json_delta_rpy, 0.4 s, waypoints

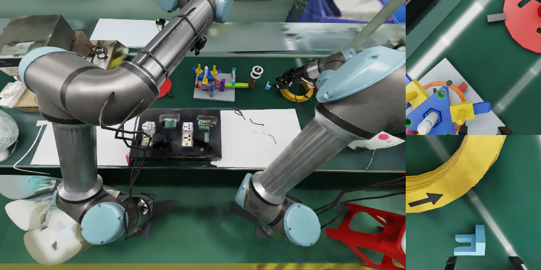R 680 -410 68, 30 54 -79, -88 48 0, 50. L 730 44 230, -1 1 -100, 73 68 0, 31. Camera 76 1 753, 38 0 -93, 1 -100 0

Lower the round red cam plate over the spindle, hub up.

{"right": {"position": {"x": -0.2, "y": -0.3, "z": -0.4}, "rotation": {"roll": 0.0, "pitch": -0.2, "yaw": -0.4}, "grip": 0.58}, "left": {"position": {"x": 17.4, "y": 128.4, "z": -90.8}, "rotation": {"roll": 0.0, "pitch": 0.0, "yaw": 5.2}}}
